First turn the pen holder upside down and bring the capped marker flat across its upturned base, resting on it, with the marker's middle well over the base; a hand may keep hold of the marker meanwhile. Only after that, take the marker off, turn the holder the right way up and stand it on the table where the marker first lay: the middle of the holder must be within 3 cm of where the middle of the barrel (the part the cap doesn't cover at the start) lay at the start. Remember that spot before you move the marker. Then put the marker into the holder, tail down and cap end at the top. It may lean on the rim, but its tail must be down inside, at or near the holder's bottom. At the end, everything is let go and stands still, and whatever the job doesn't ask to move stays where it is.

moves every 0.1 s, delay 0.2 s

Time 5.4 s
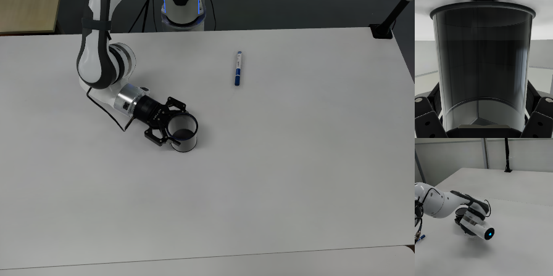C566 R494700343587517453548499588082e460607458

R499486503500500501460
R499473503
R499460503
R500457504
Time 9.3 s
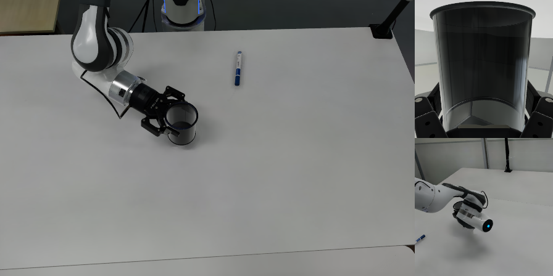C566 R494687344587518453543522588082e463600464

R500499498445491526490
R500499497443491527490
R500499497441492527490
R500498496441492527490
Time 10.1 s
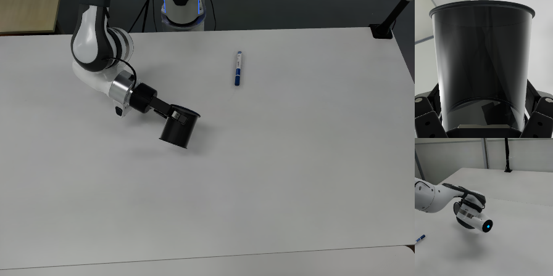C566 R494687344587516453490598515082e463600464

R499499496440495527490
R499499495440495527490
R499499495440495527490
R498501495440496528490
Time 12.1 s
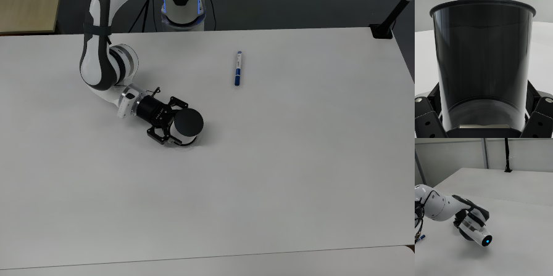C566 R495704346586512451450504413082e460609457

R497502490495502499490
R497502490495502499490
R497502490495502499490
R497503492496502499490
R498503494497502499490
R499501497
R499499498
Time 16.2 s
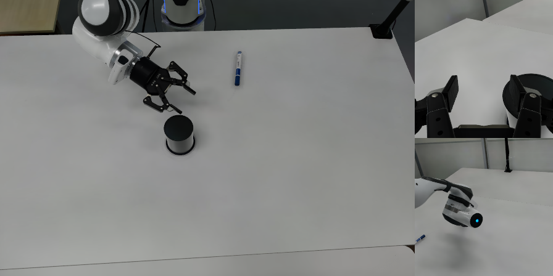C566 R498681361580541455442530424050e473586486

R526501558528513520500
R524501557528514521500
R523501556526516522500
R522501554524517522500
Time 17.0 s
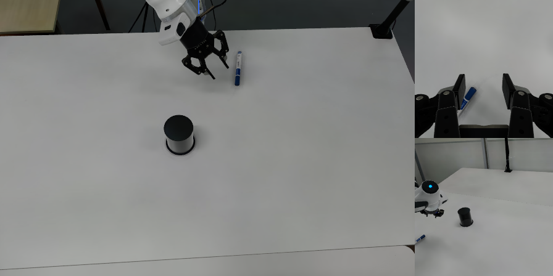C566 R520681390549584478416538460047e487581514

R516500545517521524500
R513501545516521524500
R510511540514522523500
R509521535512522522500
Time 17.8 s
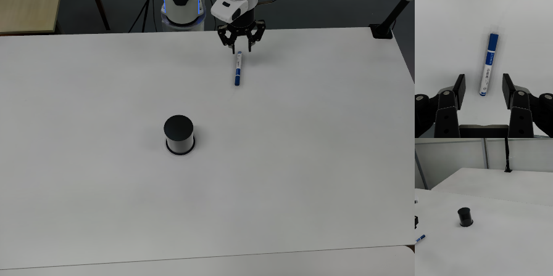C566 R535691413510599497400510499047e496582521

R499545500501509506500
R499536496499506504500
R498521494498504503500
R498510493497503503500
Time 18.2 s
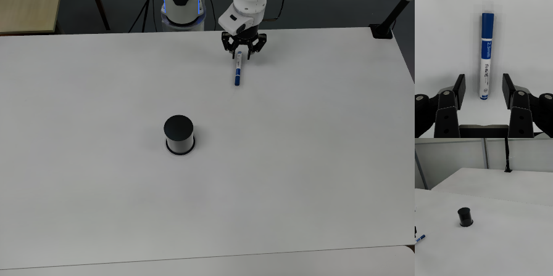C566 R536705417503600503400502509047e496582514

R497503493496502503500
R497500492495502503500
R497499492495501502500
R497499492495501502500
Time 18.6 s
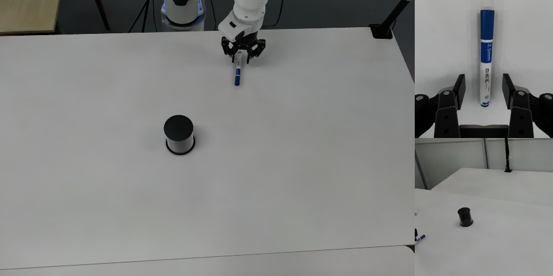C566 R536708417503600504401502510047e495582510

R496499493496501503500
R496499493496501503500
R496499493496501503500
R496499494496501503500
R496499494496501503500
R496499494496501503500
R496499494496501503500
R496499494496501503500
R497499494496501502500
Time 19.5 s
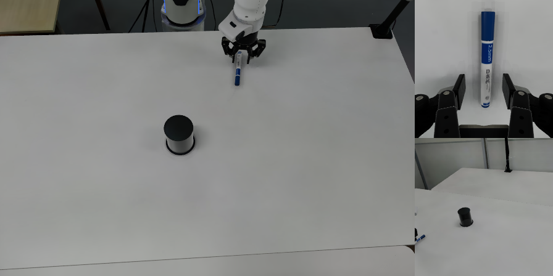C566 R536708417502600503401502510047e495582510

R498499496497501501500
R497500498
R497500499
R497500500
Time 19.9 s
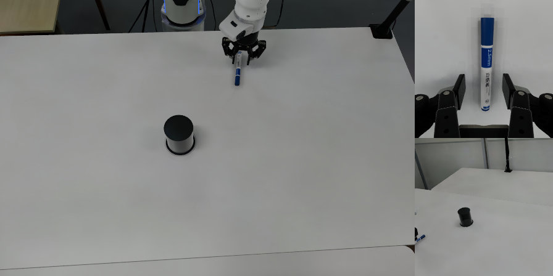C566 R536707415501600501401501511047e496582510

R497500500
R497500500
R497500500
R497500500
R497500500
R498499500
R498499501
hold
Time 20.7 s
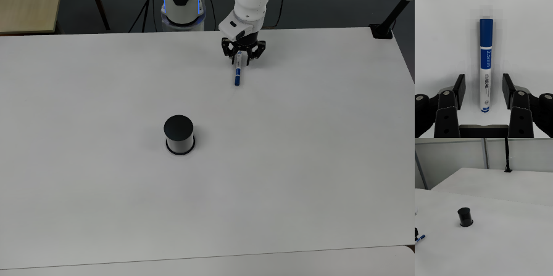C566 R535708415501600501401501511047e496582510

hold
hold
hold
hold
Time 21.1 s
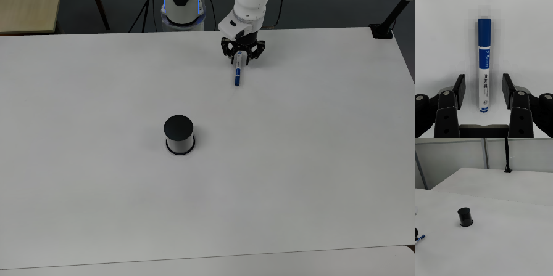C566 R535707415501600500401501511047e496582510

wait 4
R501503500
R501507500
R501513499
R501519498
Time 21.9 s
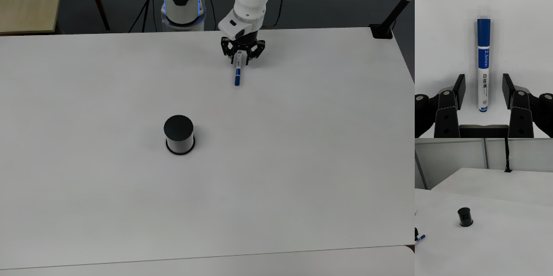C566 R535708416500600500401500511047e496582510

R502522498501500500492
R503522498502500499492
R504519498502500498487
R504516498502500498494
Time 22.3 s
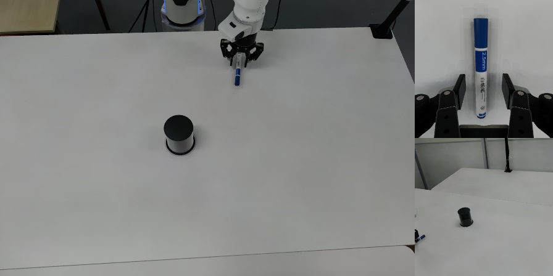C566 R534712416498600498401499511039e495582508

R504513498502500498495
R504512498
R504510498
R504509498
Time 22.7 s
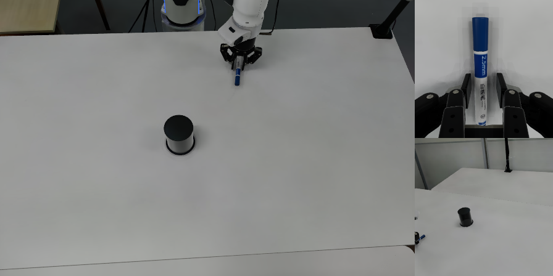C566 R534715416499600499401499512033e494582504

R504507498501500498466
R504506498501500498466
R503505499501499499468
R503504499501499499484
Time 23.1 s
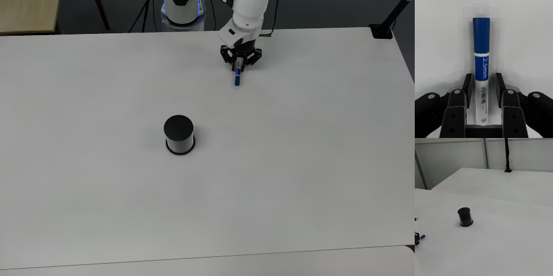C566 R535716415500600499401500512015e493582503

R503503499501499499485
R503502499502500499485
R503488499
R503474499
R501451497502501499490
R498433496502501499490
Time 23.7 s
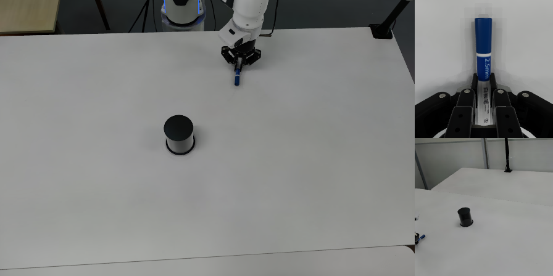C566 R535715415500600499401500512015e494582505

R489421484501506500490
R482416474501512500490
R469429455501521499490
R459444439502529497490
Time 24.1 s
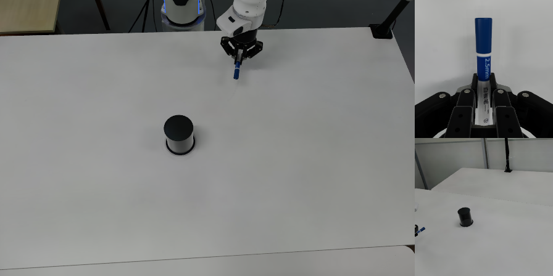C566 R531696409498600497402498519015e496582512

R449468425503535497490
R444487416504538497490
R446500410505539495490
R448507407505540494490
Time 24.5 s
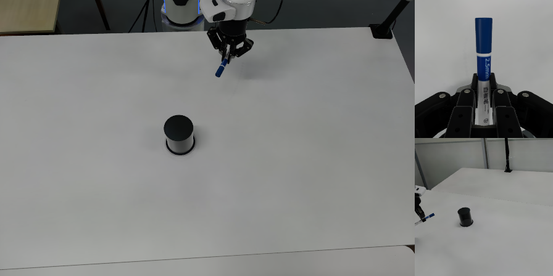C566 R516680391495600493413499550015e493582507

R448509406505541493490
R448510406505541494490
R453512415506536495490
R460515425506532496490
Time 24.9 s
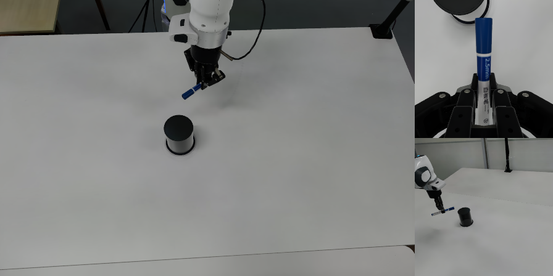C566 R498679365495600493441503581015e479587485

R474521445506523497490
R484526462505516498490
R493529479505509499490
R497529490505505500490
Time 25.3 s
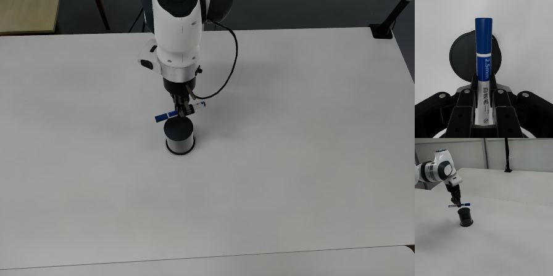C566 R487681346497600494465504594015e470596469

R498525496505502500490
R497522499505501500490
R496520499504501501490
R496521499504501501490
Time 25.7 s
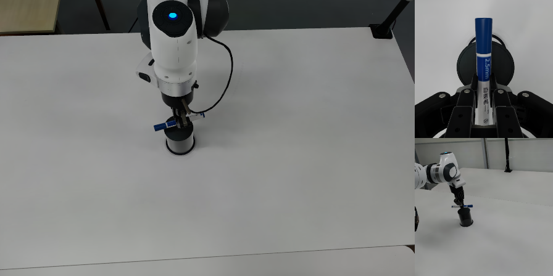C566 R487685344498600495468504595015e468599464

R497522499504500501490
R497523499504500500490
R497523498503500500490
R496522498503500500490
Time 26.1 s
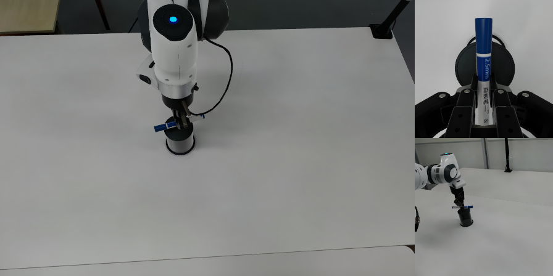C566 R487687344498600496469503595015e468600464

R496520498
R497519498
R497518497
R497517497
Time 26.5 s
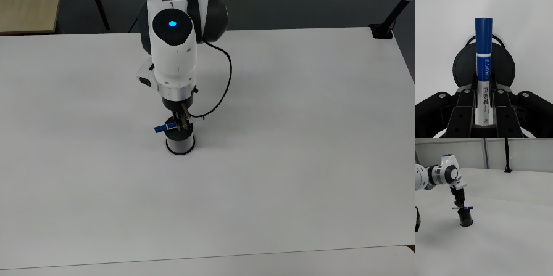C566 R487688345498600497469502595015e468600463

R497517497
R497517497
R497517497
R498515497
R499509497
R499504498
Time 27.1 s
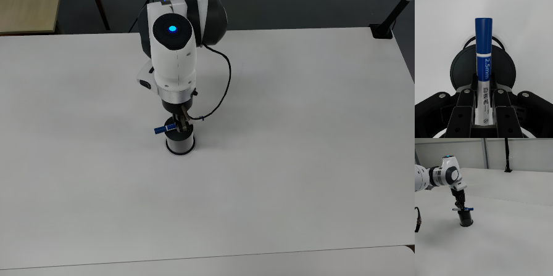C566 R486691344497600498469501595015e468601462

R499504500
R499504501
R499504501
R499504501
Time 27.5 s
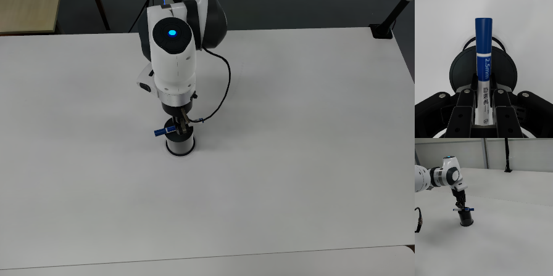C566 R486691343497600498469501595015e468602461

R499504502
R499504502
R499504502
R499504502
R499504502
R499498502
R499492502
R499477502
R499462502
R502454505
R505452508
R521463526
R536473542
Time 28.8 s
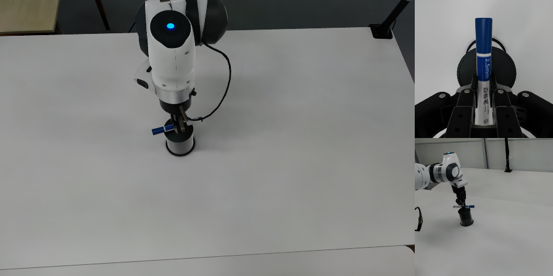C566 R485683342496600497470502595015e469601462

R555484563
R566491579
R572509588
R571525592499502502490
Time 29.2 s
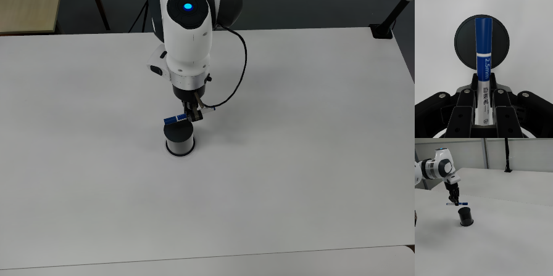C566 R500679351499600499467500594015e474596468

R564543590499503502490
R557555586499503502490
R538560567499504502490
R523562549499504501490
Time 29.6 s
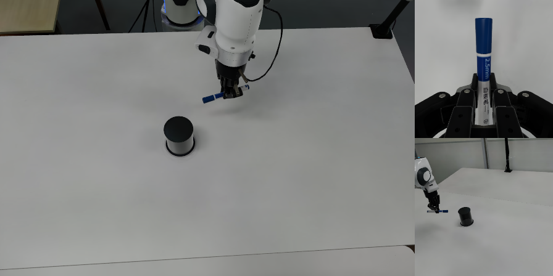C566 R525690374498600500466499594015e481589478

R506552528498503501490
R497543514498502501490
R495529506
R497518502
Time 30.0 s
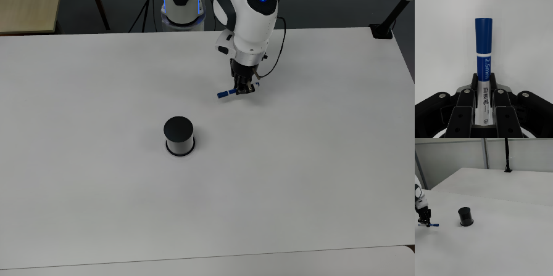C566 R531708385497600500467499594015e483588479

R499509501
R499504502
R499500502498502501533
R499498502498502501532
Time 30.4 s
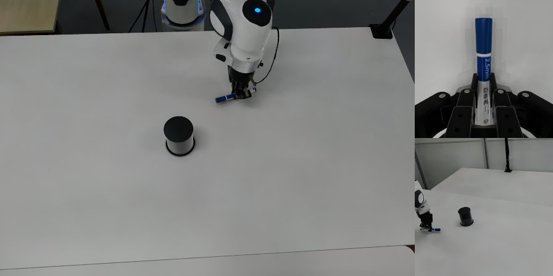C566 R531714385498600500467499595015e482590476

R499497502498502501532
R498497502498501500521
R496487501498502499509
R493477500498503497500
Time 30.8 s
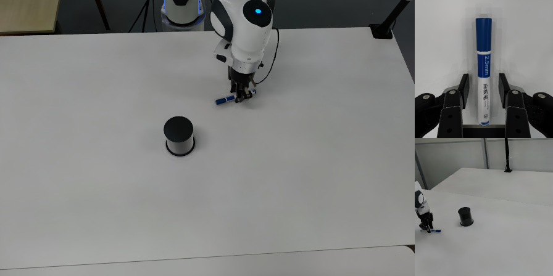C566 R531714385498600500468499595047e482590477

R485456495498506491500
R476436490498508485500
R462422483497511476517
R452417480496514470517
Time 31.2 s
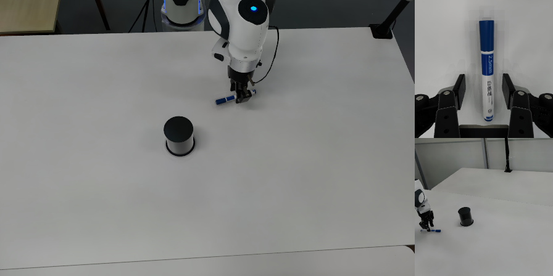C566 R530708382506600499473502596047e482588480

R445428479496516465529
R444440478496517462516
R446461476496518459523
R449476472496518457510
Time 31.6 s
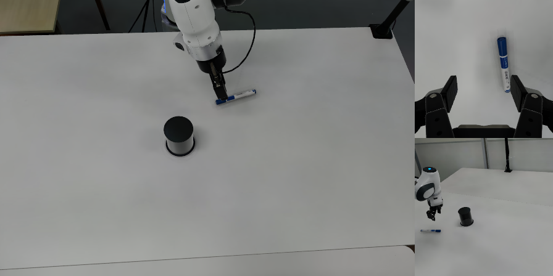C566 R513686373538592490494513599078e480585489

R450486469495518456509
R452491464495518455500
R452494461494518455500
R452495459494518455500
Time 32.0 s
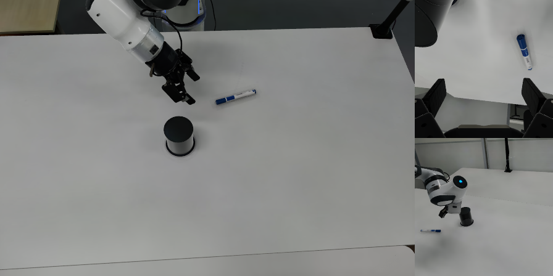C566 R495682365569568475521514597088e471587486

R456502461494516459500
R460509463494515463500
R471515469494511471500
R480519475494508478500
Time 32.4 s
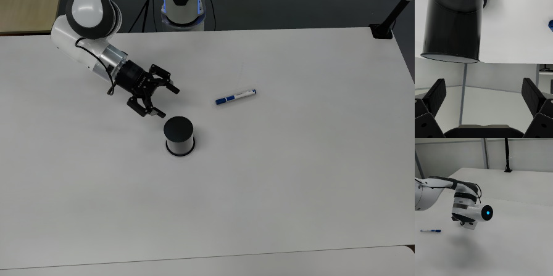C566 R480687355584536459543504590088e457595476

R489513482495505485500
R494506487496503490500
R497498491496502494500
R497494493496502496500
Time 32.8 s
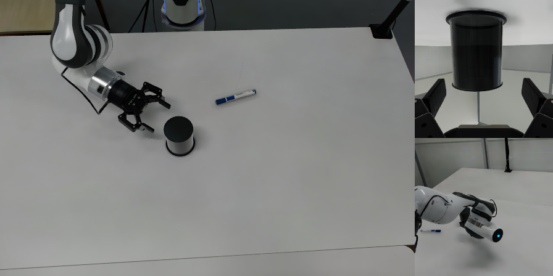C566 R476698351585522453549498587088e446604469

R497489495496502497500
R498488495496502497500
R498486495496502497500
R498485496497502497500
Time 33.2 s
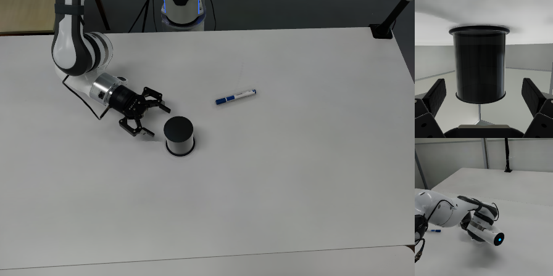C566 R475700350586521453549498587088e444607467

R498485496497502497500
R498485496497502497500
R498485496497502497500
R498485496497502497500
R498485496497502497500
R498486498497501498500
R499490500
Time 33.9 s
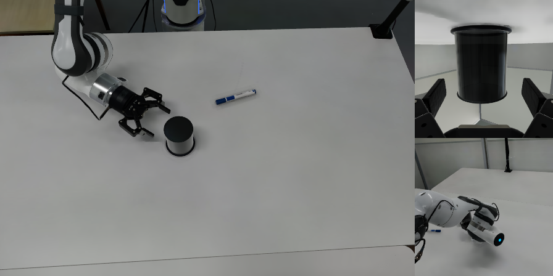C566 R475699349585519452549499587088e444607467

R499493501
R499494502
R499495502
R499495502
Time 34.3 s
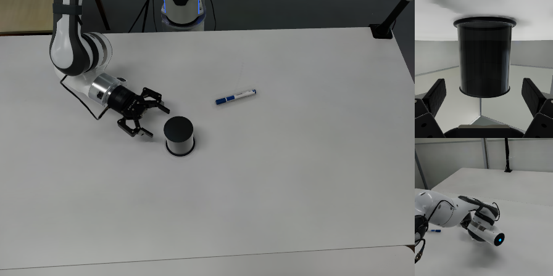C566 R475698349586517451550500587088e444607467

R500495502
R500495502
R500495502
R500495502
R500495502
R500496502
R500496502
R500497502
R501498502
R501498502
R501499502
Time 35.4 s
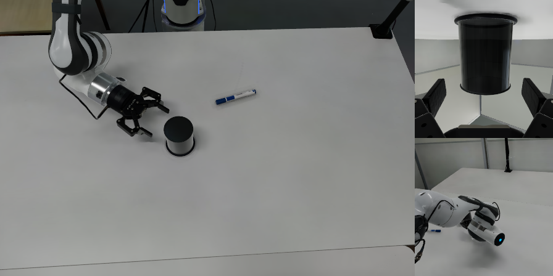C566 R475697349585517451550500587088e444607467

R501499503
R500500503
R501501503
R501501503
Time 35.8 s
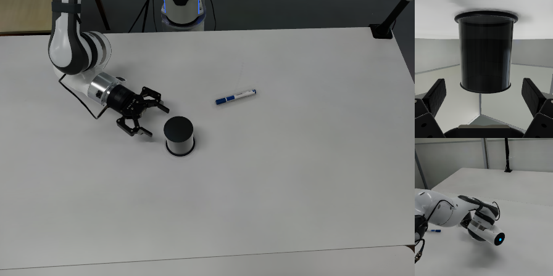C566 R475697349585517451550500587088e444607467

R501501503
R501501503
R504502500
R506503497
R515505490
R522509484
R529513480
R532518476
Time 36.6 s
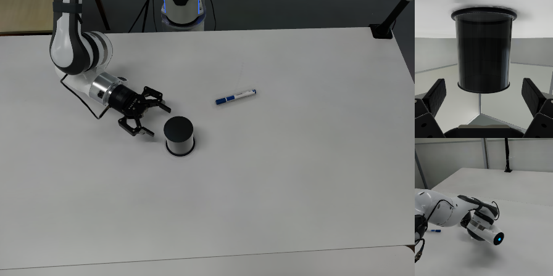C566 R479696348586516451549500587088e445607467

R532520474
R530520473
R521518476
R513516479
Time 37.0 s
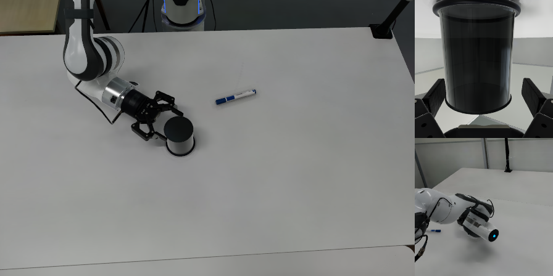C566 R488698344586516452549499587088e447608464

R505514483
R501512485
R499511488500502501460
R498510490500502501460
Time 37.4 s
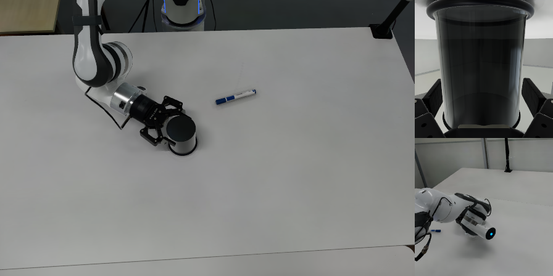C566 R491699342586516452549499587088e448609462

R499508494500501501460
R499508497500501501460
R499501497500501501460
R499495497501501501460
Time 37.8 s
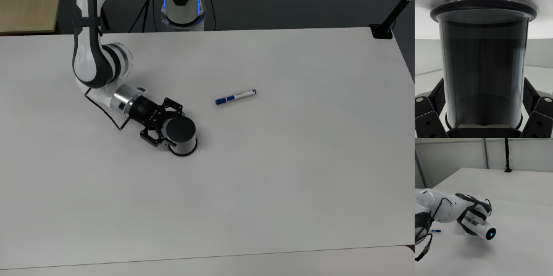C566 R491699341586516451549500587081e448610462

R499481497
R499467497
R499463498
R499464500
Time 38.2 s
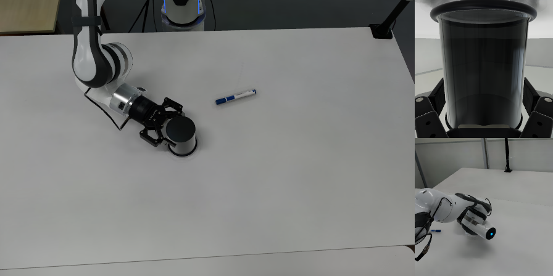C566 R491697340586516451550501587081e448608463

R499476502
R500487504
R500495505
R500499505
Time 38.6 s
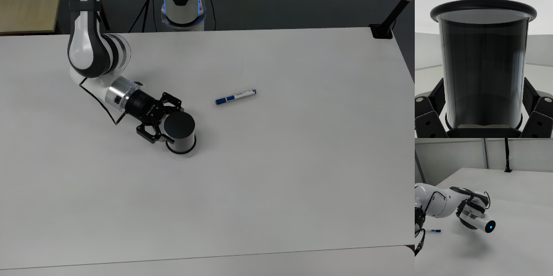C566 R490688339585517450550502587081e451605465

R500499505
R500498504
R500497503
R500496503
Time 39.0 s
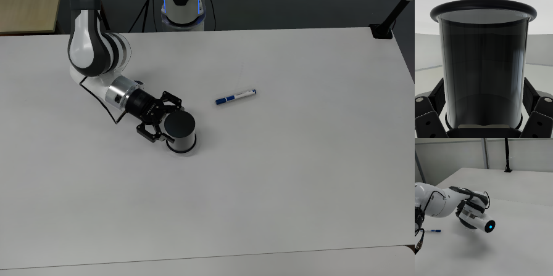C566 R491689340585517451550501587081e451604465

R499496503
R499497503
R499497503
R500498502
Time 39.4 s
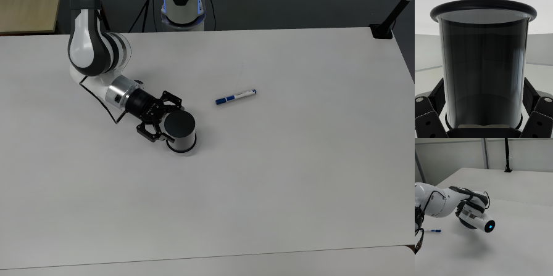C566 R491688340585517451550500586081e451604466

R500498502
R500498502
R500498502
R500498502
R500498502
R500498502
R500498502
hold
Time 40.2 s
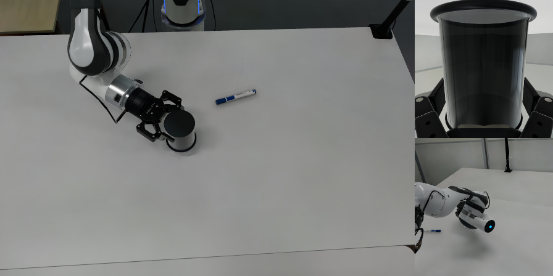C566 R490688340585517450550499586081e451604466

hold
hold
hold
hold
